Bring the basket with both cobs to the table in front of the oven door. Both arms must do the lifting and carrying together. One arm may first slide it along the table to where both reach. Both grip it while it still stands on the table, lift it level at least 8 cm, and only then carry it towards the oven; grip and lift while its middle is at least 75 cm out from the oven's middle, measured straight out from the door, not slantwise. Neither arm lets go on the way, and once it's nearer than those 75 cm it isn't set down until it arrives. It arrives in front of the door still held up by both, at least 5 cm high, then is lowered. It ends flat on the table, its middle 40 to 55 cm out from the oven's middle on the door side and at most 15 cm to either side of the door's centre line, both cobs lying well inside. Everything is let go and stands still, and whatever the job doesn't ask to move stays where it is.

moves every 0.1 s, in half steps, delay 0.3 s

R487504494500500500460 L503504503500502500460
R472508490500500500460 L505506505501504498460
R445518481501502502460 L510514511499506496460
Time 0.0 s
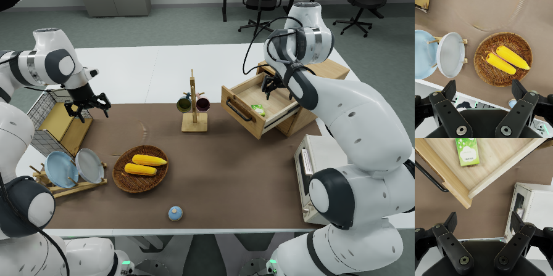C552 R573641407503600500600498495088e583602292 L384653393501599489593503537088e388603284

R424524473501506504477 L512520516500510494476
R425524471502508507493 L514520518500512494492
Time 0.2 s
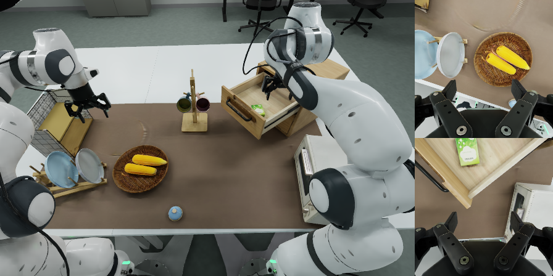C552 R572641406503600500600497495078e583602292 L384653393501599489593503537079e388603284

R423526465504508509500 L515524521500514492500
R421528462505510512500 L515526523501516490500
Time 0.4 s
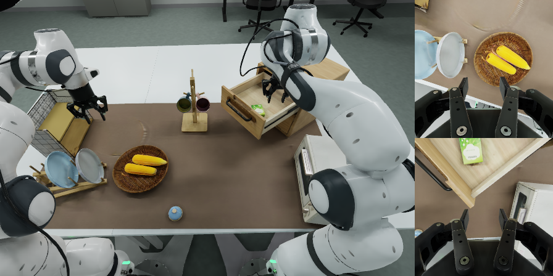C552 R569642406503600499600497495050e583601291 L384653394501599488593504537050e388604285

R418532457505510512500 L514528525501516488500
R437524464504508509500 L511520520503512490500
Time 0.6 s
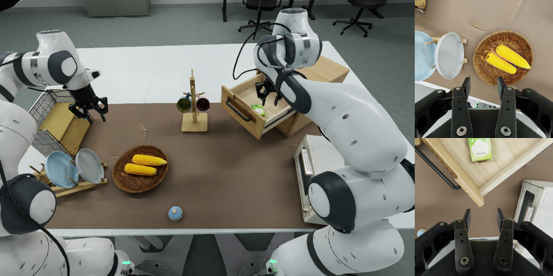C552 R563645404502600499600498494046e582601290 L384655394502599487594503535046e388604286

R436528462504510509500 L507522519503512490500
R431530463506510510500 L505524518503514488500
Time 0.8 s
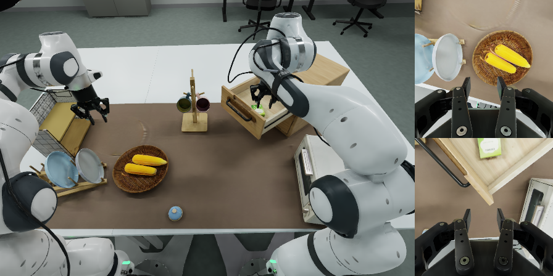C552 R557647402500600499600500493046e582601288 L385657395503599486595502532046e388604287

R424536461505512512500 L505528520502516486500
R439528465504510509500 L502524515503514488500
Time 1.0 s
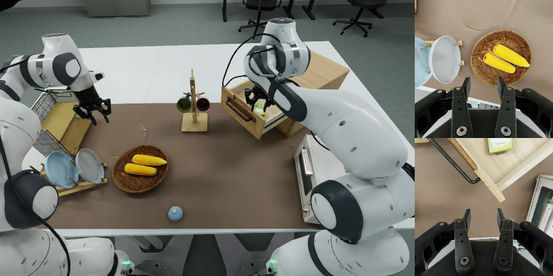C552 R552649400498600499600502491046e582601286 L385659396504599485596500529046e388604288

R439530465504510509500 L502528515503514488500
R435532464505512512500 L502530515503514488500
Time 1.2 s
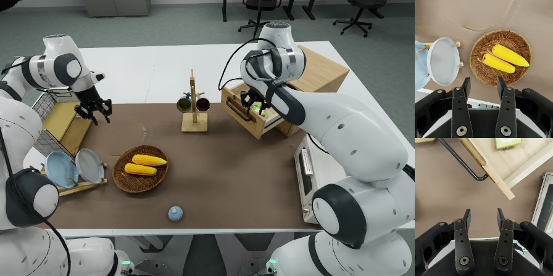C552 R547652398496600500599504490046e582600284 L386660397505599485596499526046e388604289

R426538461505512514500 L502532515501516488500
R441530465503510511500 L501526513501514488500
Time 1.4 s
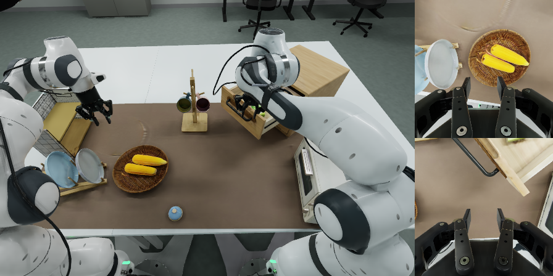C552 R542654396495600500599505488046e581600283 L386662398507599485597497524046e387605290

R440532463503510511500 L500528515501514488500
R435532464505512512500 L500530515503516488500
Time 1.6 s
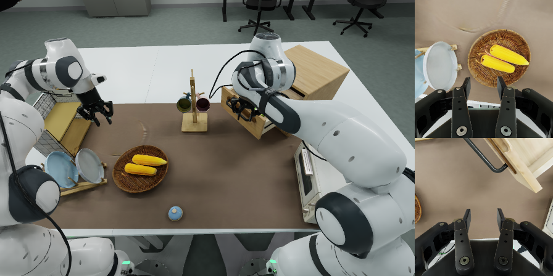C552 R537657395492600501599508486046e581600281 L386664399508598484598495521046e387605291

R426538459505514514500 L500534516504518486500
R443530466504510509500 L501528513503514488500
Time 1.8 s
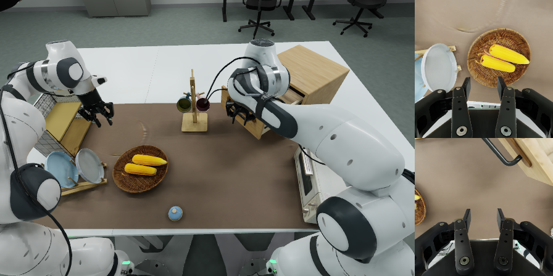C552 R532660392490600501598510484046e581600280 L385666399510598483598493518046e387605292

R441532464504510509500 L499530512501514488500
R439534465503512511500 L499532512501514488500
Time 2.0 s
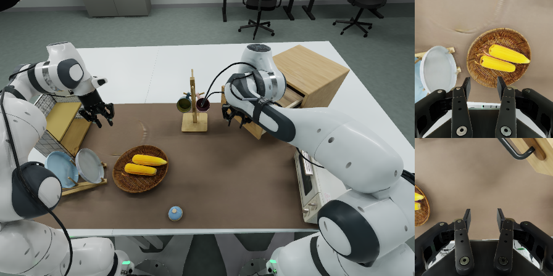C552 R527662391488599502598512482046e581600279 L385668400511598482599492514046e387605293

R429538462505514514500 L498536514502516486500
R445530466503512511500 L499528512503514488500
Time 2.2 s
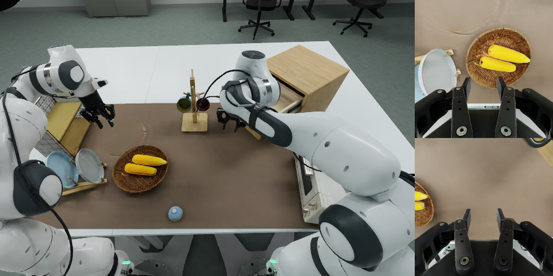C552 R522665388486599502597514481046e581600277 L385670401512597482599490511046e386606295

R443532466503512511500 L499530512503514488500
R441534465503512513500 L497532512504516486500
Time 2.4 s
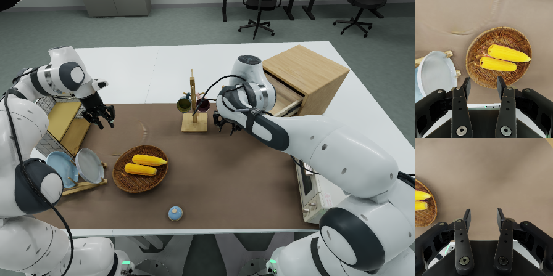C552 R517668387484599503596516479046e581600277 L385673401514597480599488508046e386606296

R431538463505514514500 L497536512502518486500
R446530469503512511500 L497530510503514488500
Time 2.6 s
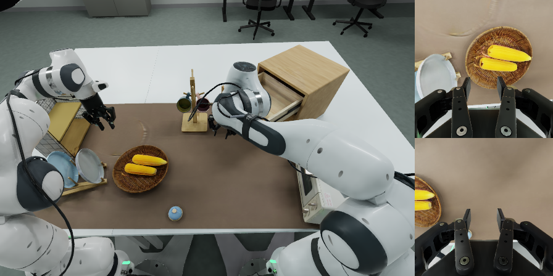C552 R513671385482598503596518477046e580600276 L384675402515597479599486505046e386606297

R445532466503512511500 L497532512503514488500
R441534465503512513500 L499534512502516486500
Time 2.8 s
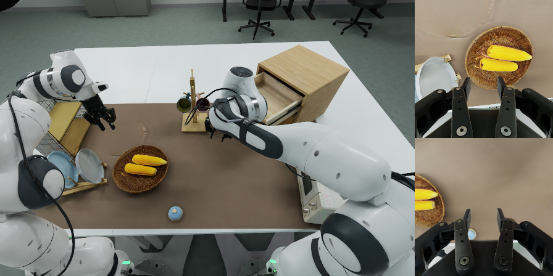C552 R508674383480598504595521475046e580600275 L384677402517596479599483502046e385607298

R433540463503514513500 L497538512502518484500
R448530469503512511500 L497532512502514486500
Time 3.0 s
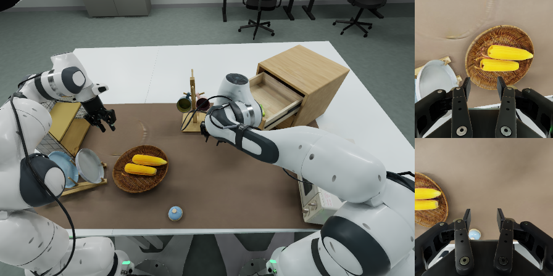C552 R503677381478597505594523473046e580600275 L383679403518596478598481499046e385607300

R444534470503512511500 L495534511503514488500
R439536471503512513500 L497536512504516486500
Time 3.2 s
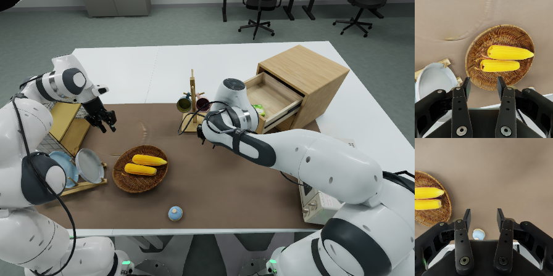C552 R499680379475597506592525471046e579600275 L383682403519595477598479495046e385608301

R430544469503514513500 L497538512502518486500
R445536475501512511500 L497530510503514488500
